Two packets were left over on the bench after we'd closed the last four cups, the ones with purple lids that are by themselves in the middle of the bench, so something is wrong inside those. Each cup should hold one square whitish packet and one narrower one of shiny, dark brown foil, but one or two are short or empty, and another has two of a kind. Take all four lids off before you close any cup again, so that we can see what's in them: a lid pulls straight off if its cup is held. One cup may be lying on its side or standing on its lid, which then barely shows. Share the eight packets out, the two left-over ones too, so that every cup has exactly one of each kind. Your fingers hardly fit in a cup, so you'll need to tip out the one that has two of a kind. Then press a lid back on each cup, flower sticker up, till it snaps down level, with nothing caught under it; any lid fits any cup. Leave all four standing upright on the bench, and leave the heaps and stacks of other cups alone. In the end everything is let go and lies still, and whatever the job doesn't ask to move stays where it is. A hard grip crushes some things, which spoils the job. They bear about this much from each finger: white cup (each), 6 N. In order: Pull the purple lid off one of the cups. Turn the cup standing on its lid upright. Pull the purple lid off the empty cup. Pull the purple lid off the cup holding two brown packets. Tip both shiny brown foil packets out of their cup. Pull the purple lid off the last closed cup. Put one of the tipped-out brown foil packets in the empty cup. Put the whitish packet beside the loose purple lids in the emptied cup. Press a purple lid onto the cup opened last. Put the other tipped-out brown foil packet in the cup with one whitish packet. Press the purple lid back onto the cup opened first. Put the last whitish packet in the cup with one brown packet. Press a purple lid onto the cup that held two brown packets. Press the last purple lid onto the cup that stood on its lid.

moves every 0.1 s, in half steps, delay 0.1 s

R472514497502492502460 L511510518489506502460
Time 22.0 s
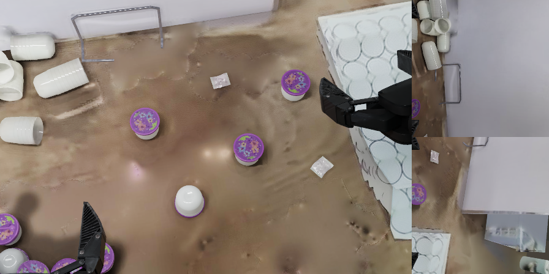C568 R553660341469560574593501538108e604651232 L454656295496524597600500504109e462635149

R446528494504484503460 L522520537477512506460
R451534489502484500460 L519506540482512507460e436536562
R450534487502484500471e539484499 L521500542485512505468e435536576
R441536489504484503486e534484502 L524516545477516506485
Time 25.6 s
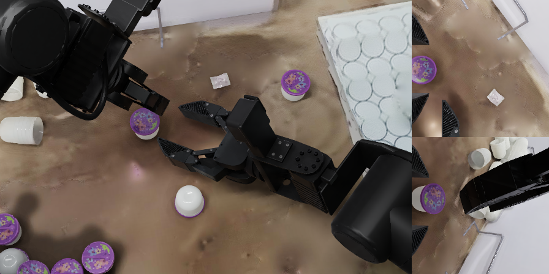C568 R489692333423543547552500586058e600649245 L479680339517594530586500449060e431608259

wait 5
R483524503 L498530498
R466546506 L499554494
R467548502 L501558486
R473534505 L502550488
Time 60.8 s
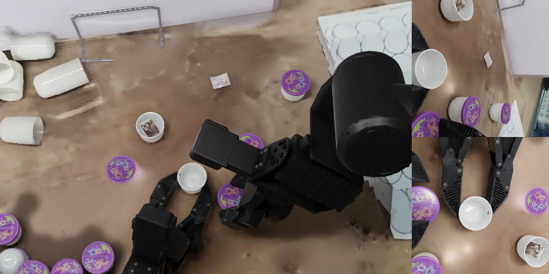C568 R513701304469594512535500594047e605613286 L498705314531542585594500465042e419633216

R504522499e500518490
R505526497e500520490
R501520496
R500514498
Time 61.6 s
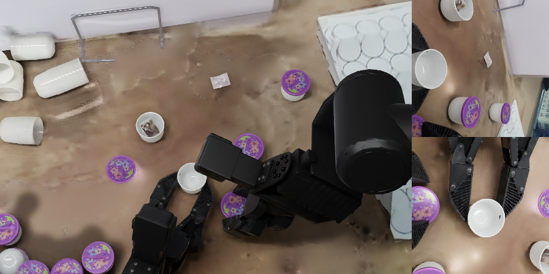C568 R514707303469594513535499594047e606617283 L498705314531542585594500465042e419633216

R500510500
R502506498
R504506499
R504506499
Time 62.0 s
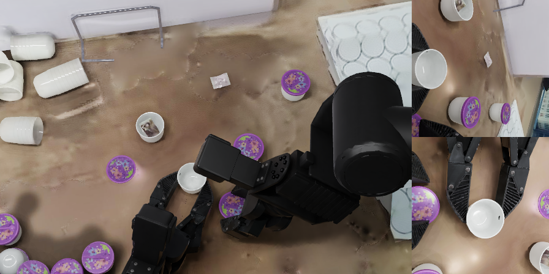C568 R513708304468594513535499594047e606617283 L498705314531542585594500465042e419633216

R504506499
R504506499
R504506499
R504506499
R504506499498500498514 L500500500500500500517
R504506499498500498511 L500500500500500500517
R506476499498498498509 L500498500500500500513
R506442501 L500498500500500500505
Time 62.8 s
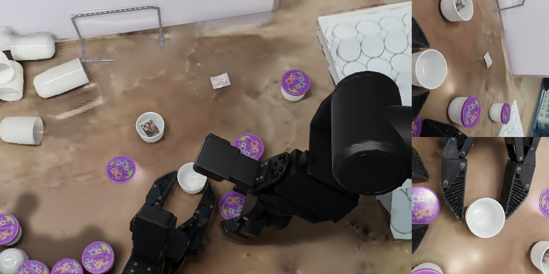C568 R514708303469594512535500594056e605617284 L498705314531542585594500466055e419633216

R500450512
R500450522504496503500 L496492489
R506440521502490500500 L490484476
R504424531502490500500 L490484466
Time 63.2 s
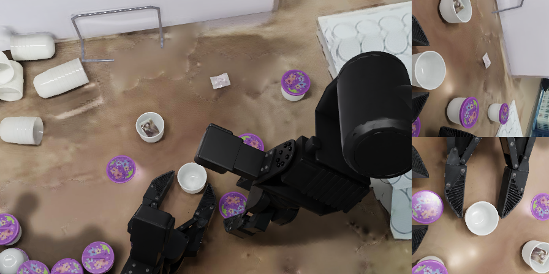C568 R514698304469595510532500595058e607612286 L497703313531542585594500466058e418632216

R509432552502488500500 L500468467500498500500
R515440574502486500500 L509448475500496500500
R521464587504490501500 L528444493500494498500
R521486583504492501500 L539452511500492498500
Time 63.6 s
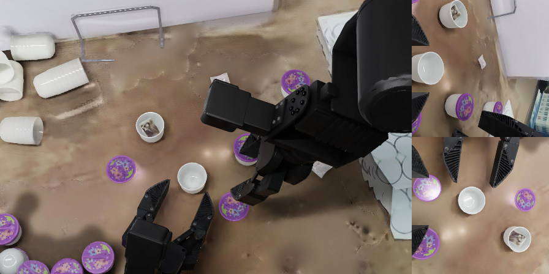C568 R516686314467594507523501597058e608603289 L497696308528542586595501469058e415629213

R525500576500492498500 L547456519500492498500
R517498550 L532470512
R508496522 L544488516500496498500
L555502522500492500500
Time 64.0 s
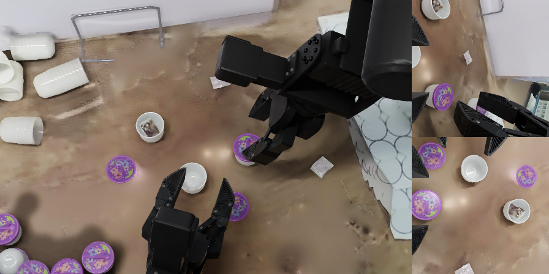C568 R519686326468594506519500598058e608598291 L503689311524542588596500474058e418632217

L565500524500494500500e557546521
L538502515e537530507
L525514511498496498500
L521522510500494500500
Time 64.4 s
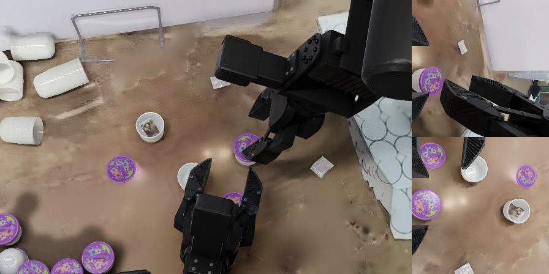C568 R519685326468594506519500598058e608598291 L512689315520542589597500477058e426638220

L523522508
L519520506500498500500
L516518503
L516514501498498500500
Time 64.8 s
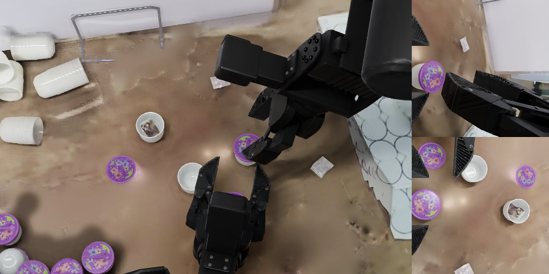C568 R519685326468594506519500598058e608598291 L515693317518541589598501480058e431641221

L514512503
L514512503500498498500
L512512502
L512510500
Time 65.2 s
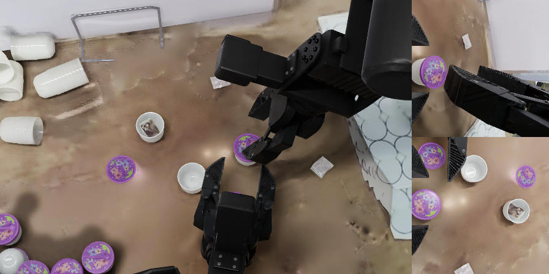C568 R519685326468594506519500598058e608598291 L517695317517541590598500482058e434643222

L508506499
L504504499
L504502499
L504502499
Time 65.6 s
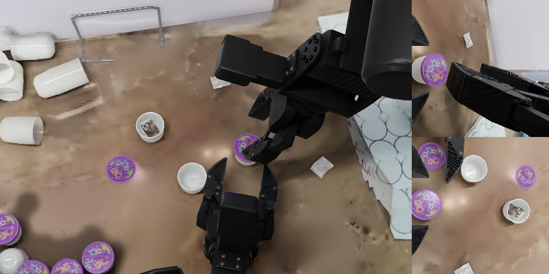C568 R519685326468594506519500598058e608598291 L518696318516541590598500482058e435644222

L504500499
L504500499
L504500499
L504500499
L504500499
L504500499
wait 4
R498524500 L502516513
R498542500 L504528525
R503548492 L499528528
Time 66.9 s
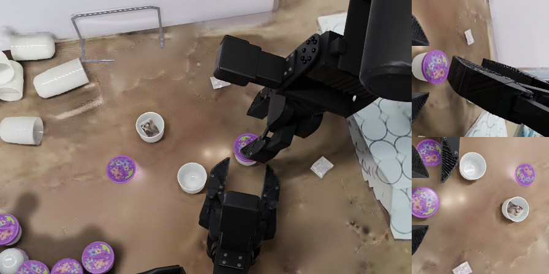C568 R519688326467594507519499598058e607599291 L519698319517542589598499481058e437644222

R503538492 L497520526
R501522496 L497510516
R501518496 L499506516
R500518498 L501506518
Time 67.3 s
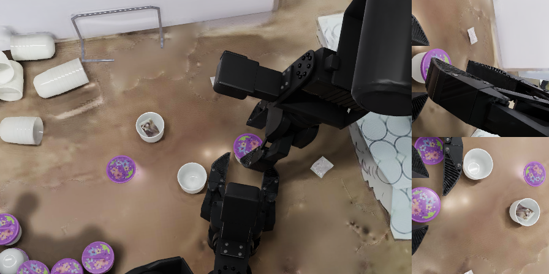C568 R519694326467594506519500598058e607602290 L520702322517542589598500481058e440645224

R503520496 L499506518
R500518498 L497506516
R500516498 L499506516
R501516496 L499506516
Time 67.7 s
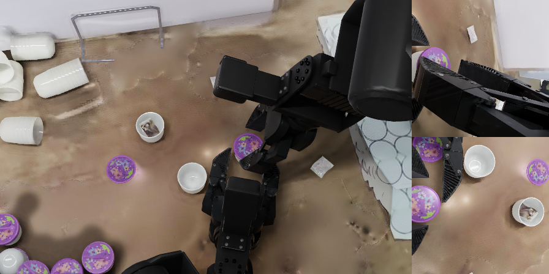C568 R519697326467594506519500598058e606603290 L520704325517542589598500481058e442646225

R502516498 L499506516
R502510498 L498502512
R500506498 L497498506
L497498504
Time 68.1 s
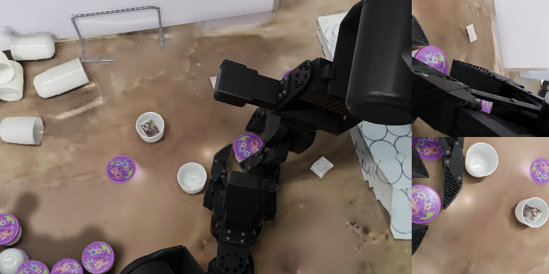C568 R519699326468594506519500598058e606604290 L521705327517542589598500481058e443646226

L497498504
L497498504
L498500502
L498500502
L498498502
hold
L498498502500498500484
L498498502500498500484
L500500500500500500487
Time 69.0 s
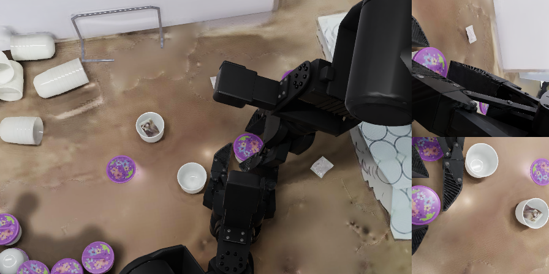C568 R519699325468594506519500598058e606604290 L520705327516542589598500482051e443646226

L500500500500500500494
hold
hold
hold
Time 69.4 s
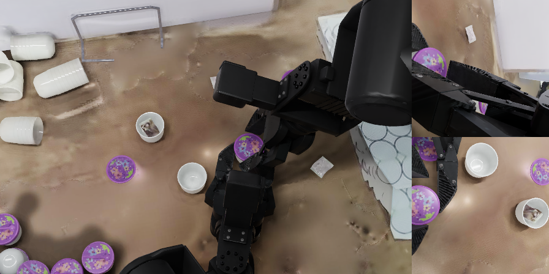C568 R519699325468594506519500598058e606604290 L520705327517541589598500482042e443646226

L498500500500500500505
L498500500500500500506
L498500500500500500505
hold
hold
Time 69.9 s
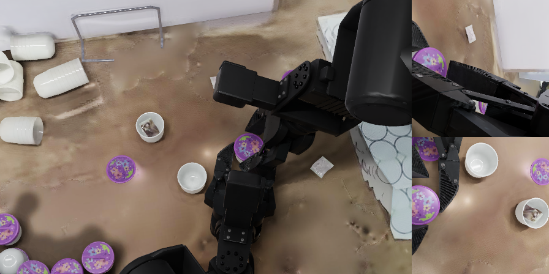C568 R519699325468594506519500598058e606604290 L520705327517541589598500482047e443646226

hold
hold
R500500500500500500485 L500500500500500500493
R500500500500500500485 L500500500500500500493
R500500500500500500488 L500500500500500500494
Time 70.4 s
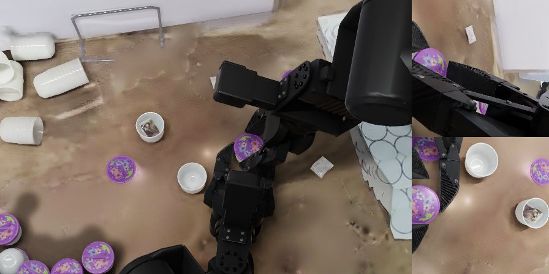C568 R519699325468594506519500598051e606604290 L520705327517541589598500482044e443646226

hold
hold
hold
L500500500500500500505
R500500500500500500507 L500500500500500500505
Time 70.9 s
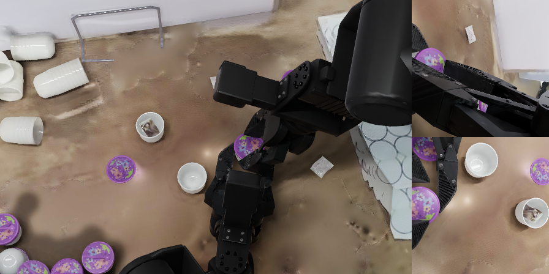C568 R519699325468594506519500598046e606604290 L520705327517541589598500482041e443646226

hold
hold
hold
hold
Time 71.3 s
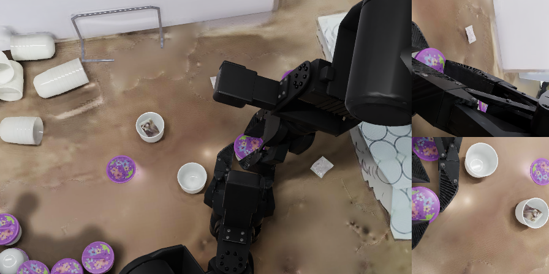C568 R519699325468594506519500598046e606604290 L520705327517541589598500482045e443646226

L500500500500500500494
L500498500500500500494
L500498500500500500495
hold
hold
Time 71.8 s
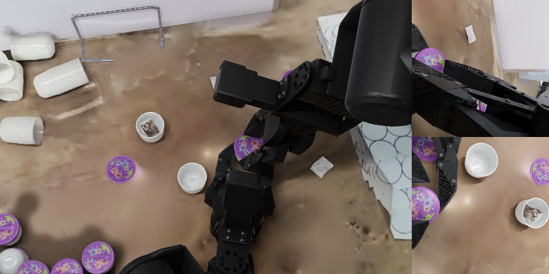C568 R519699325468594506519500598046e606604290 L520705327517542589598500482041e443646226

hold
R500484500
R500468500
R528474511
R555488522
R551500520
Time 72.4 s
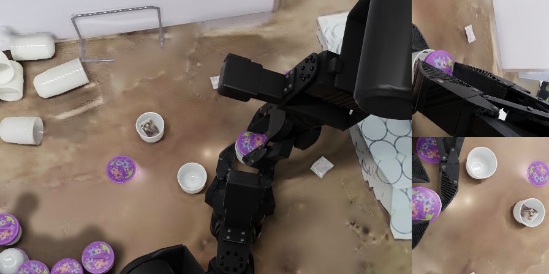C568 R522696326467594506518500598046e608602289 L520704327517541589598500482041e443646226

R548510515
R550518517
R561522521
R542516514
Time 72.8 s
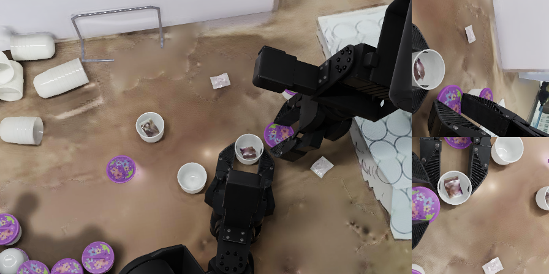C568 R532698330467594506518500598046e615600287 L520704327517541589598500482041e443646226

R525522507
R514526503
R512528500
R508524501e501518492
